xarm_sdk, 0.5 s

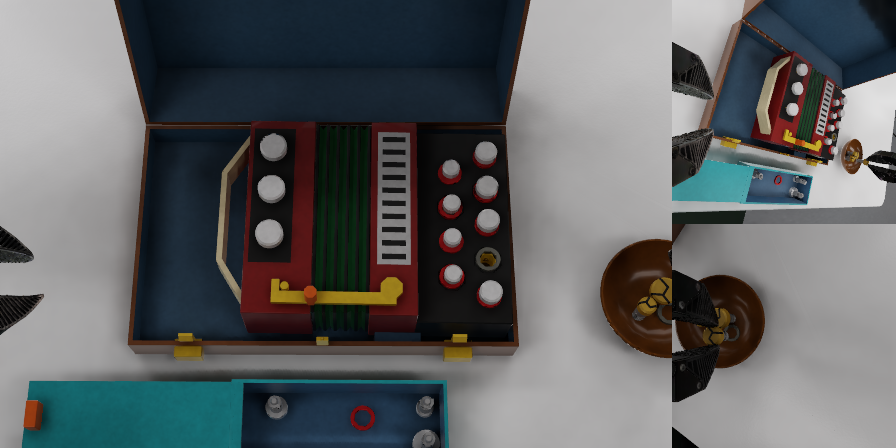R 408 -281 76, 0 0 -100, -80 -61 0, 18. L 380 248 155, 23 -70 -68, -95 -32 1, 29. Camera 159 0 861, 36 2 -93, 3 -100 -1
right.set_servo_cartesian([407.9, -281.0, 76.0, -179.7, 0.0, -52.8])
right.set_gripper_position(162)
left.set_servo_cartesian([379.9, 248.1, 154.8, 179.5, -47.2, -70.8])
left.set_gripper_position(262)

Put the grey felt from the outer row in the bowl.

right.set_servo_cartesian([407.0, -280.8, 75.1, -179.8, 0.1, -52.8])
right.set_gripper_position(297)
left.set_servo_cartesian([379.8, 248.0, 154.7, 179.6, -47.1, -70.9])
left.set_gripper_position(266)
